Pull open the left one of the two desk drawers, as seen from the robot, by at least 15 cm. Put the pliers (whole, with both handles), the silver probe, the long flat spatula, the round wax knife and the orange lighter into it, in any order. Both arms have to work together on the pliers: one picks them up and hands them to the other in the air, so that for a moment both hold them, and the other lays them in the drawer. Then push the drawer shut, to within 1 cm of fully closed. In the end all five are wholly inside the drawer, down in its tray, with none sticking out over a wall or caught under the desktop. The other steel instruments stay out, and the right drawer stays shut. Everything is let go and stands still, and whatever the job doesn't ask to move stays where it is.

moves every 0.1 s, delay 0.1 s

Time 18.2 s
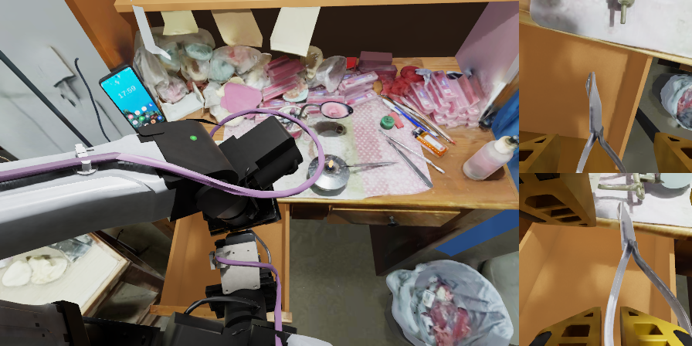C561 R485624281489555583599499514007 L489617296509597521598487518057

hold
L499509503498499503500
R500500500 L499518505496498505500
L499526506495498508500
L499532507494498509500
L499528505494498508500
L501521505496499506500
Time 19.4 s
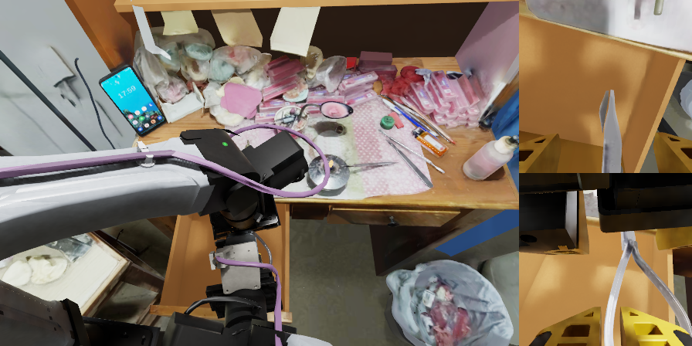C561 R485624281490555583599498513007 L487628297498599515598499520057

L501504502499500502500
L502504502
L502504502
L502504502
L501504502
L501504502
L501504502
L501504502
L502504502
L502504501
L501503501
L502501502
L502501502
L502500502
L502501502
L502500502
L502500502
L502500502
L502501502
L502500502
L502501502
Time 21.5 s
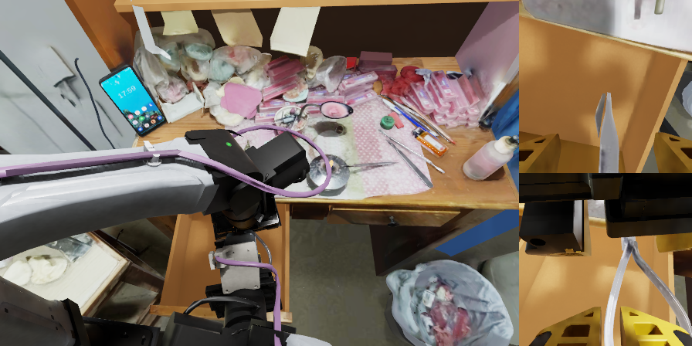C561 R485624281490555583599498513007 L487628297498599514598499520057

L501501501
hold
L500501500500500501460
L498501498500500501460
L498501499500500501462
L498501499500500501482
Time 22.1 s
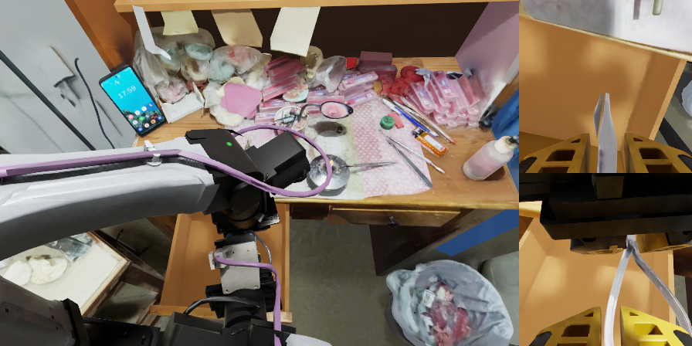C561 R485624281490555583599498513007 L487628297498599514598499520011

L498501498499500501489
L498501498499500501490
R500500500500500500522 L498501498500500501490
R500500500500500500522 L498501498
R500500500500500500516 L497501498
L497501498
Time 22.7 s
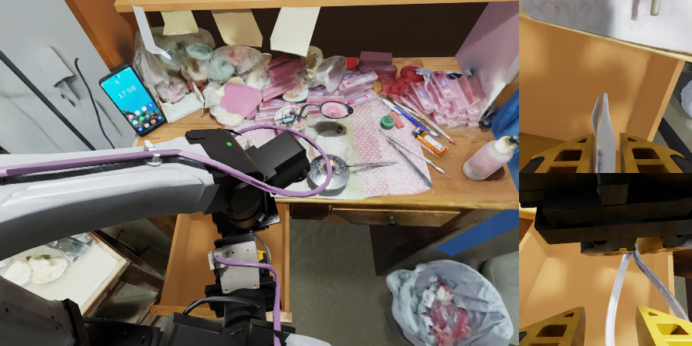C561 R485624281490554583599498513028 L488628297498599515598499520011

R500502499 L497501498
R500502499 L497501498
R500502499 L497501498
R500502499 L497501498
R505501481494493499500 L497501498
R510500463489488497500 L497501498
R525499451483477488500 L497501498
R539497449479469479500 L497501498
R559492464480459469500 L505501497498500497490
R571490475481451462500 L514501496496501492490
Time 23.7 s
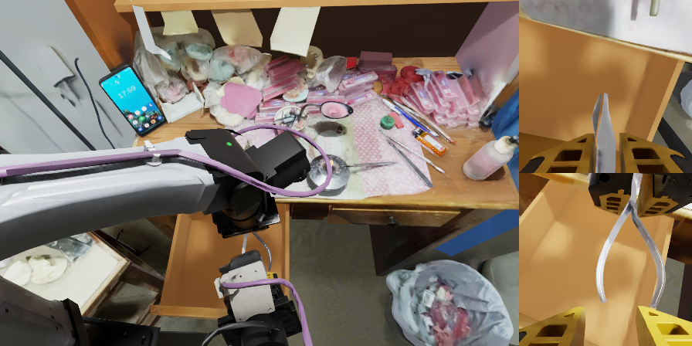C561 R492621268479567571592489538028 L488628297498599515598499520011

R571491493483448461500 L510502488495519492490
R564492504483447462500 L504504480494537493490
R553503516479448463500 L499504475495551494490
R546512521474448465500 L500498476496558492490
R536507528471447476500 L504495478498561489490
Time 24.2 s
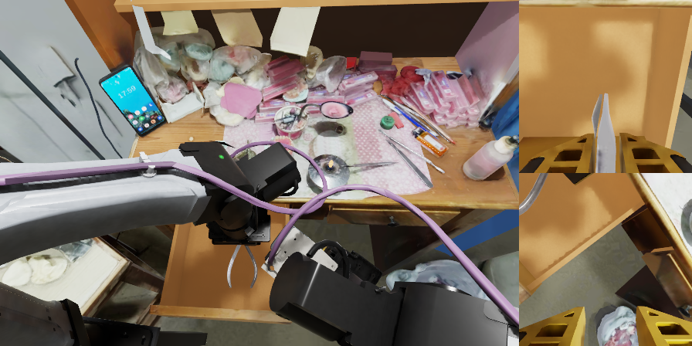C561 R518616277487588545554468578028 L485632290503600506598498482011

R529505530468446485500 L505495478499563487490
R527502531470444498500 L504496477500564486490
R524499532471444509500 L504497477501564485490
R529500545481444514500 L504496477503564483490
R533500559491445517500 L504496477504563482490
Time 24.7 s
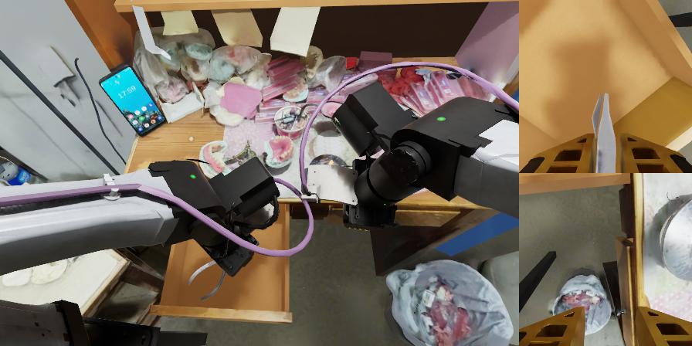C561 R535617302485598508506492600028 L482633281513599498559490420011

R536502560499459516500 L501497478505563484490
R536503557502474514500 L497498480507563485490
R528507542501487512500 L500498487505546488490
R521510534499495510500 L504496492503529490490
R508520514494497509500 L510494497500514491490
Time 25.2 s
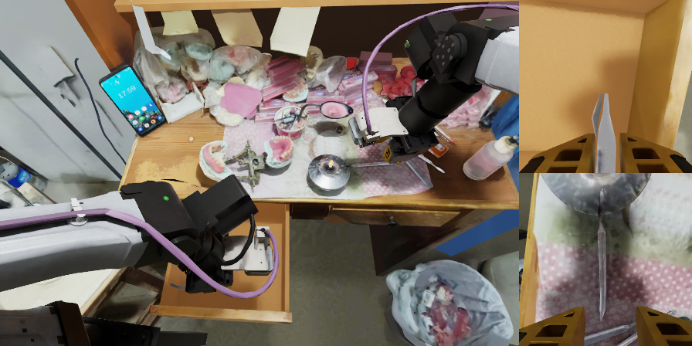C561 R555621330477597508481488597028 L478635275518598492498492400011

R498527499490498509500 L510494498499507492490
R493521493491498507500 L507494498498503495490
R494511496495500506500 L504495498498501497490
R494501498498500506500 L504495498498500497490
R494496498499500506500 L505495499498500497490
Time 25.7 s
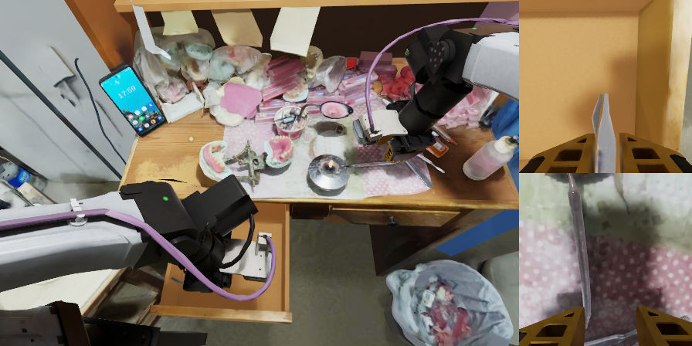C561 R557628332477597502481493598028 L479635275519598492493493400011

R492496497499500506500 L505494499498500497490
R491497495499499506500 L505494499498500497490
R491497495499499506500 L505495499498500497490
R492497495499499506500 L505495499498500497490
R492497495499499506500 L505495499498500497490
R492497495498499506500 L505495499498500497490
R492497495498499506500 L505495499498500497490
R492497495499499506500 L505495499498500497490
R492497495499499506500 L505495499499500497490
R492497495498499506500 L504495499499500497490
R493497495498500506500 L504495500
R493497495498500506500 L504495500
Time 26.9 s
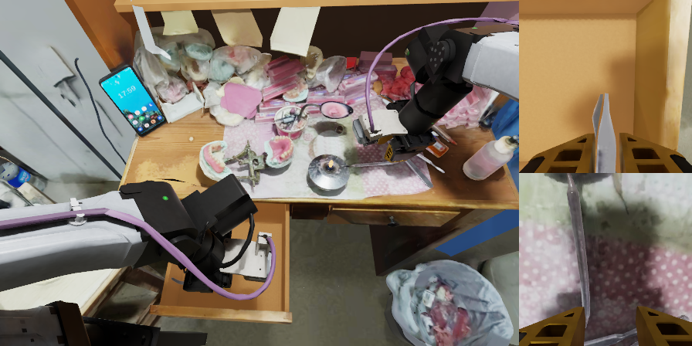C561 R557628332477597502481493598028 L479635274519598491493492401011

R492497495499499506500 L504495500
R492497495499499506500 L503495501
R492497495498499506500 L503495501
R492497495498499506500 L503496501
R492497495499499506500 L503496500
R492497495499499506500 L503496500
R492497495499499506500 L503496500
R492497495499499506500 L503496500
R493500490498499503500 L516507509506500490490
R494503486497498500500 L529519518513501482490
R494509483495498499500 L526531516513501481490
R494512484495498499500 L520536511511501484490
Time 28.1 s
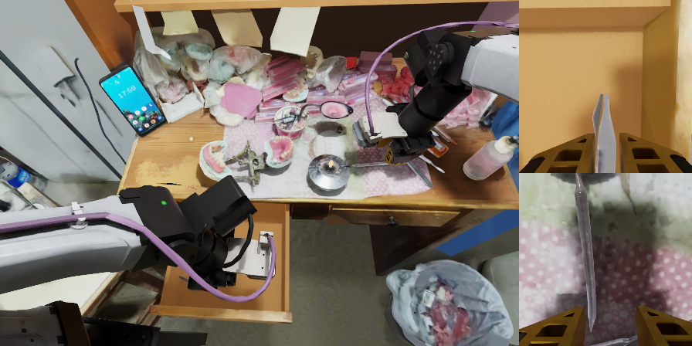C561 R557630330477597499481496598028 L482638276529596496492499400011

R495514487495498500500 L516537508509501488490
R496516489494499500500 L514536507508501489490
R498517491494499500500 L501540498503501496490
R498521491493500500500 L487545489499501502490
R499522492493500500500 L491542492497501505490
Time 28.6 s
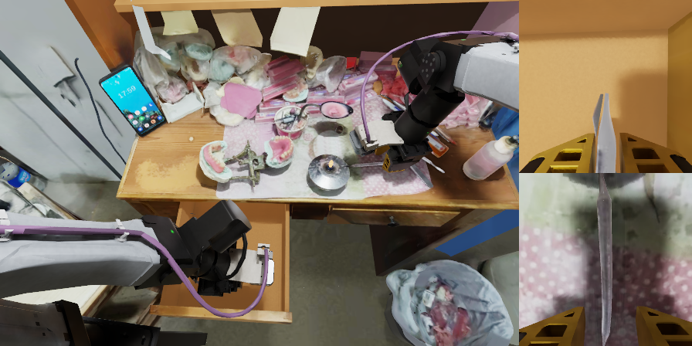C561 R556633327478598496480500598028 L482653276534594499492502400011

R500520494494500501500 L500538498496501506490
R499519494494500501500 L507528503498501504490
R499519494494500501500 L511520506499501502490
R499519494494500501500 L508515505500500501490
R499518494494500501500 L503515502
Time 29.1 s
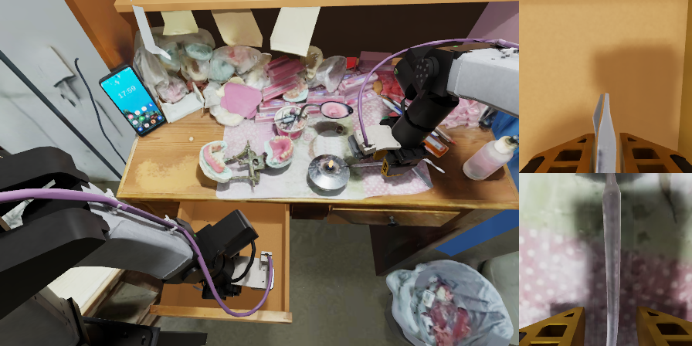C561 R556636327479597493480502598028 L481664276526596494492496400011

R499518494495500501472 L497517497498500504490
R498518494495500501472 L495517495497500505490
R499517491494500500490 L496514496497500504490
R499515490493500500495 L496510496498500503490
R500515490493500500495 L495508496498500503518
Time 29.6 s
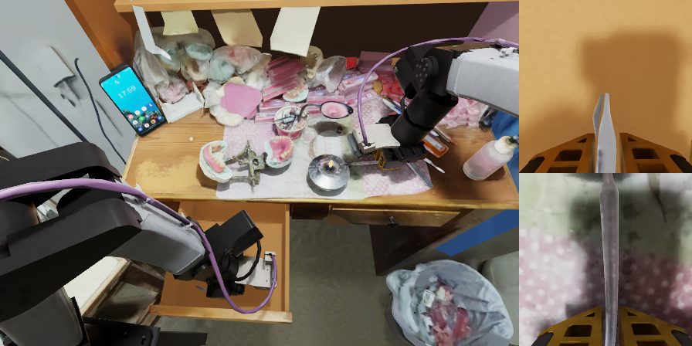C561 R556636328478597495480501598006 L481667276523597492493494400011

R500515490493500500495 L495507496499500503518
R500515490493500500495 L496507496499500503515
R500515490493500500495 L495508495
R500515490493500500495 L495508495
R500514490494500500495 L494508495499500503500
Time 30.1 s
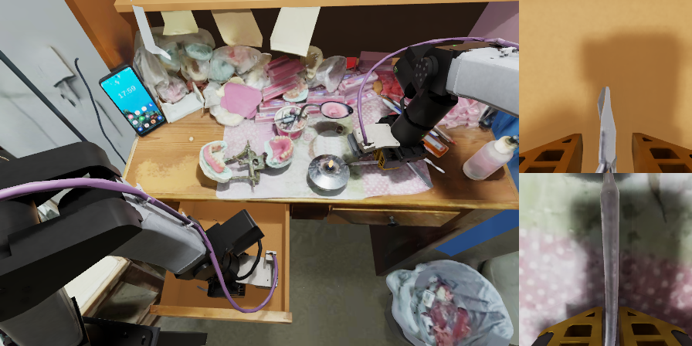C561 R556636328478597494480501598006 L482667276524597493493494400028

R500503493497500501495 L477508483493500510500
R500493495501500501495 L459509471487500518500
R499482497504500501495 L463490473488500516500
R499471498506500502495 L473470479490499512500
R499458502510500502495 L483452486493499507500
